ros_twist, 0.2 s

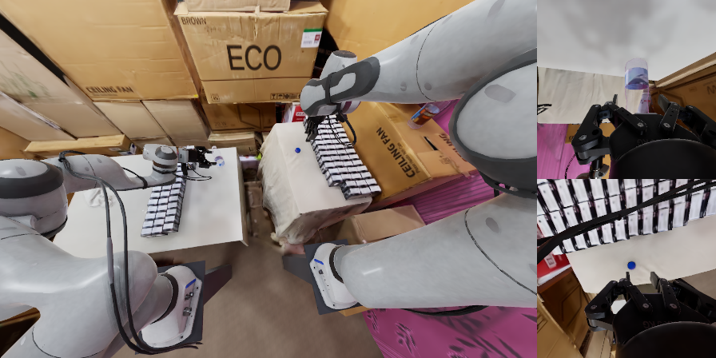R 555 -300 352, 0 1 -100, -98 18 0, 48. L 644 207 95, 20 -81 -55, 97 25 -1, 87. Camera 72 2 904, 43 -12 -89, -13 -99 7

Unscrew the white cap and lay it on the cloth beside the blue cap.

right_twist: {linear: {x: -0.054, y: -0.084, z: 0.170}, angular: {x: -0.02, y: -0.03, z: -0.58}}
right_gripper: {position: 0.048}
left_twist: {linear: {x: -0.038, y: 0.129, z: 0.130}, angular: {x: 0.01, y: -0.01, z: 0.01}}
left_gripper: {position: 0.087}
